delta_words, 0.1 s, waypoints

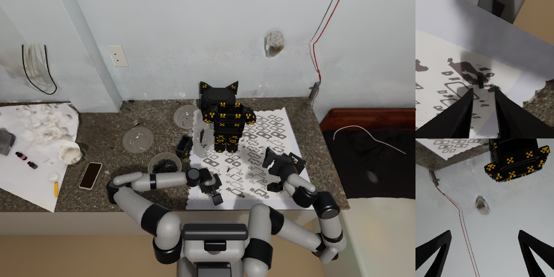R 260 716 399, -1 36 93, -96 -27 9, 89. L 9 1097 400, -2 100 -1, -92 -2 -39, 29. Camera 1140, 0 84 54, 100 0 0

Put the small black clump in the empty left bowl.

L right 2 away 3 tipright 1
